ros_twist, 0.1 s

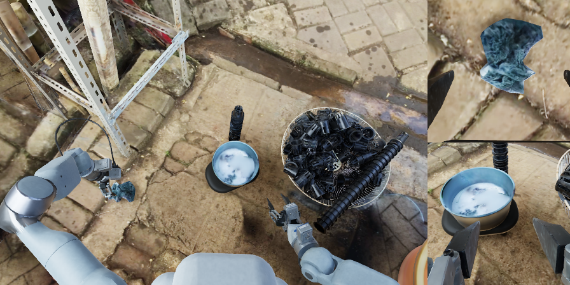R 375 -203 299, 80 31 -51, 37 -93 0, 54. L 446 443 138, 3 -20 -98, -98 -19 1, 100. Camera 68 22 1519, 39 1 -92, 4 -100 1

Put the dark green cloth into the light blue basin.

right_twist: {linear: {x: 0.000, y: 0.000, z: 0.000}, angular: {x: 0.00, y: 0.00, z: 0.00}}
right_gripper: {position: 0.055}
left_twist: {linear: {x: -0.003, y: 0.021, z: -0.005}, angular: {x: 0.00, y: 0.00, z: 0.00}}
left_gripper: {position: 0.100}
